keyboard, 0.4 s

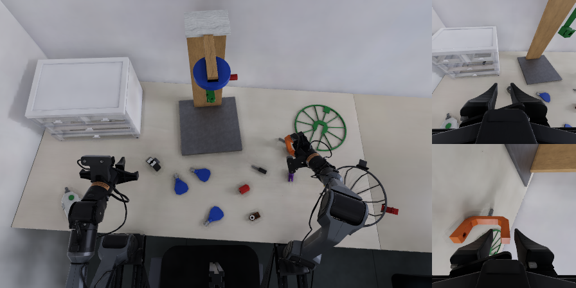R 337 995 417, -25 57 78, -35 -81 48, 42. L -292 800 262, 2 60 80, 100 0 -3, 25. Camera 1088, 2 93 37, 100 -2 0

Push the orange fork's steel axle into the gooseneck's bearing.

R> r2 w1 L> x1
